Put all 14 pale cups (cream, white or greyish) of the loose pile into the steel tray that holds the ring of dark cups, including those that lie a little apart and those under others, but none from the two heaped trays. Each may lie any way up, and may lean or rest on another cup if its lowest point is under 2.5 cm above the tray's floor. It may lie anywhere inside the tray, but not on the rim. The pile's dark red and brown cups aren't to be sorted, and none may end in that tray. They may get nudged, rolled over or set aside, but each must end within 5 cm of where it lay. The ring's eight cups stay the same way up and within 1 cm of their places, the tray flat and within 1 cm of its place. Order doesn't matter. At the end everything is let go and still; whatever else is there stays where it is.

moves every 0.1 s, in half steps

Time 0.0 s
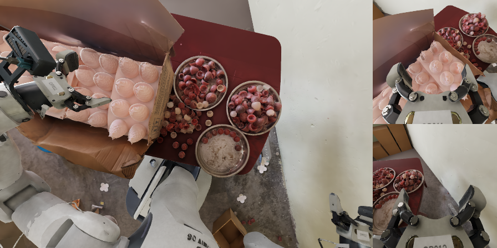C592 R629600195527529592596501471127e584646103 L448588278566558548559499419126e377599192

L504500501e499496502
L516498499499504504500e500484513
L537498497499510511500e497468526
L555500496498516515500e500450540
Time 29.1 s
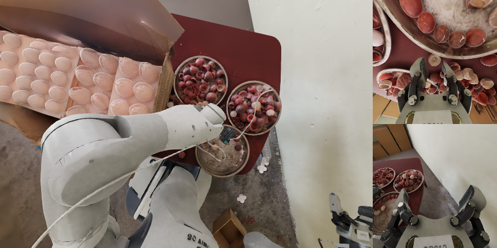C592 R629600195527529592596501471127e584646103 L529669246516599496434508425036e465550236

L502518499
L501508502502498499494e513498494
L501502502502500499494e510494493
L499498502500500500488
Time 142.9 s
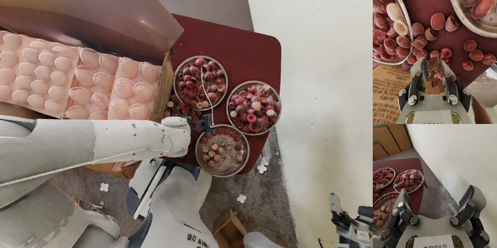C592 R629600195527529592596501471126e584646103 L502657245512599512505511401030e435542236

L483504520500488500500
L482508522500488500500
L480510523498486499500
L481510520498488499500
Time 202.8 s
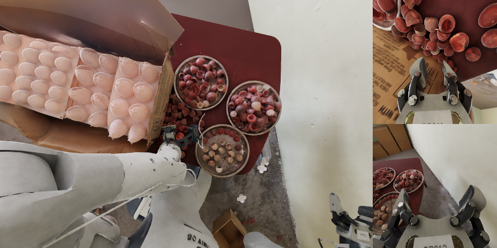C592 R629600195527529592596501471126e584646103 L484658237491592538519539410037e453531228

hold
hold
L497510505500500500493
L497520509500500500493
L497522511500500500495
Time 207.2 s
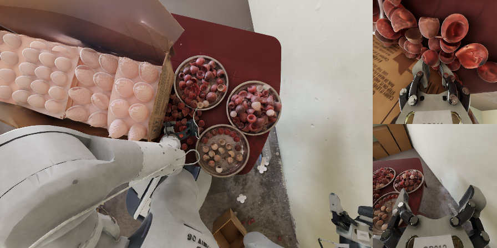C592 R629600195527529592596501471126e584646103 L483669242491592538519539410024e460538231

L505478494500500500504
L507470494
L507470494
L507472494
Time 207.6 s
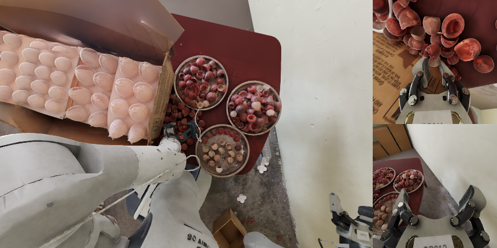C592 R629600195527529592596501471126e584646103 L483665241490592538519539410024e459535229

L507472494
L508472493
L509470495
L509470495
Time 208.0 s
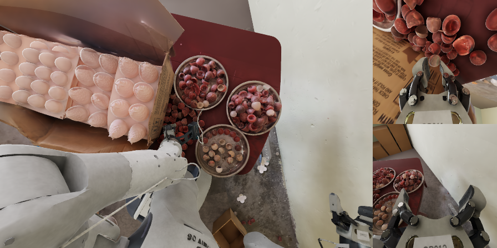C592 R629600195527529592596501471126e584646103 L484659240490592538519539410024e456530226

L507474496
L506486498
L502494499
hold
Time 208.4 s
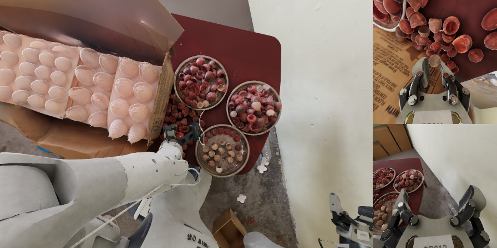C592 R629600195527529592596501471126e584646103 L485656239491592538519540410024e455528225

hold
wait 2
L510500493498506499500
L521498487496510499500
L526496484496514499500
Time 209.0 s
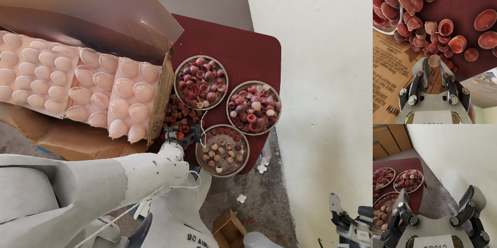C592 R629600195527529592596501471126e584646103 L487656237493593536515537408024e456528224

L528496487498514499500
L525496486498512499500
L527496486498512501500
L527496486498514501500
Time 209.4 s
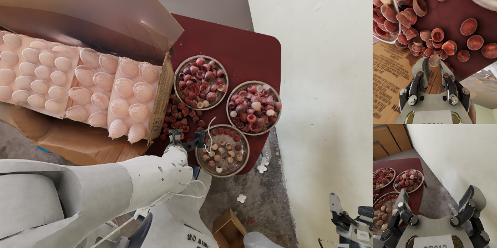C592 R629600195527529592596501471126e584646103 L492656234496594535507535406024e458527223

L528498487498512499500
L525498486498512499500
L527498486498514499500
L526498484498514499500
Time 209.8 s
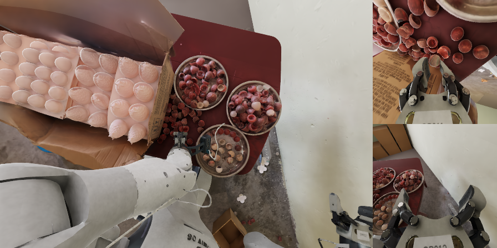C592 R629600195527529592596501471126e584646103 L497655231499595533499533405024e459527222

L525498486498512499500
L525498486498512499500
L527498486498512499500
L528498483496512501500
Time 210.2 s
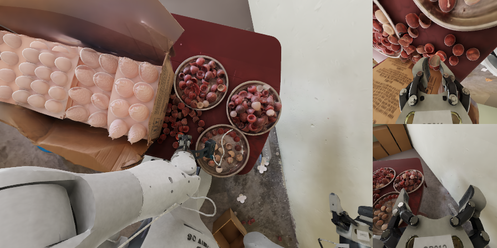C592 R629600195527529592596501471126e584646103 L501655228502595530491530405024e461527221

L527500486496512501500
L527500486498512499500
L524500484498512499500
L526500484496514499500
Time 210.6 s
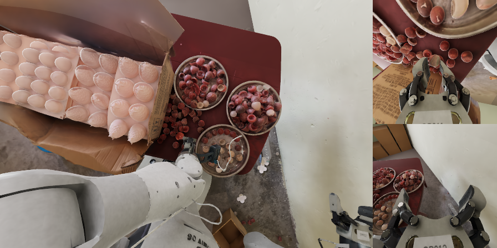C592 R629600195527529592596501471126e584646103 L505655225504596528484528405024e463527221

L527500486498514499500
L525500486498512499500
L526500482496512499500
L528500483496512499500
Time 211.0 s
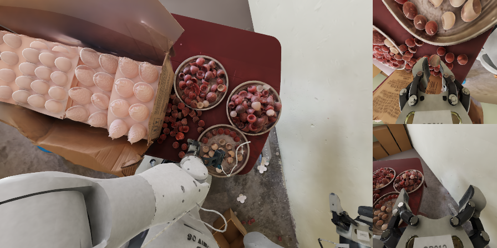C592 R629600195527529592596501471126e584646103 L511655221507597524475525406024e465527220

L524500484498512499500
L524500484498512499500
L526500482496514499500
L528500483496514499500
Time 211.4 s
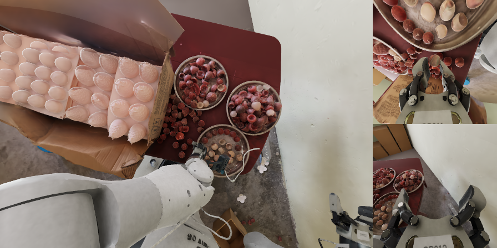C592 R629600195527529592596501471126e584646103 L515655218510597521467523408024e467528219

L527500486498512499500
L526500484498512499500
L526500482498512501500
L526502484496512499500
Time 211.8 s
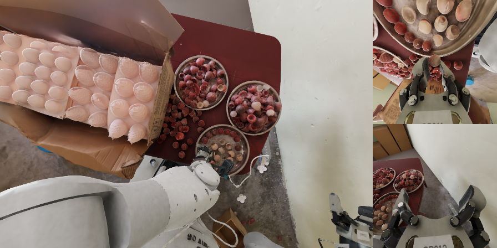C592 R629600195527529592596501471126e584646103 L520654214511598518459521411024e470528219

L526502484496512499500
L524500484498512499500
L526500484498514499500
L528502483496514499500
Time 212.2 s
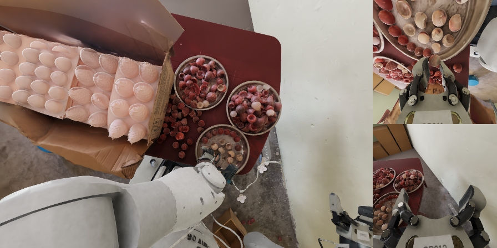C592 R629600195527529592596501471126e584646103 L525655211513598514451519415024e472529218

L526502484496512499500
L526502484498512499500
L526502482498512499500
L528502481496512499500
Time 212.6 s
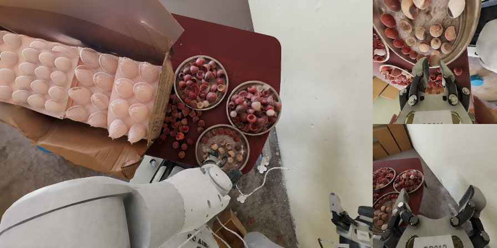C592 R629600195527529592596501471126e584646103 L529655208514598510445517418024e475531218

L526502484496512499500
L526502484498512499500
L526502482498512499500
L526504482496514499500
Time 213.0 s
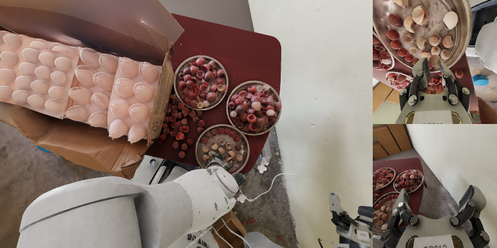C592 R629600195527529592596501471126e584646103 L534655205515599507439515422024e477532217

L524504484496512499500
L526504484496512499500
L526504482496512499500
L528506481498512499500
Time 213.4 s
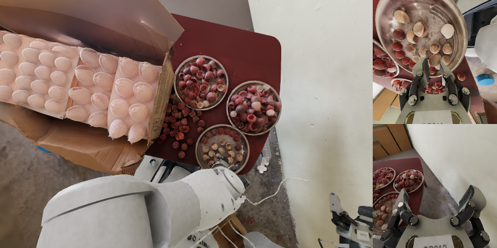C592 R629600195527529592596501471126e584646103 L539656202516599502431513428024e480534217

L524506482498512499500
L524508482496512499500
L524510484496512499500
L526512484496512499500
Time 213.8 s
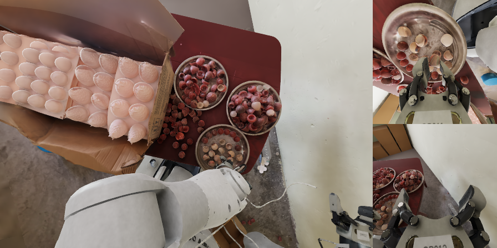C592 R629600195527529592596501471126e584646103 L543657198516599498426511434024e483537217

L522512483496512499500
L519518486498506499500
L517524488
L515526489
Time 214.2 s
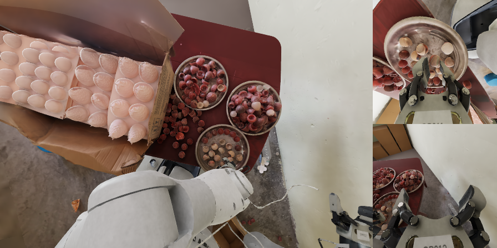C592 R629600195527529592596501471126e584646103 L547661196516599496423510437024e487540216

L512524492
L509522495e508528514
L506522498e505530517
L503516497
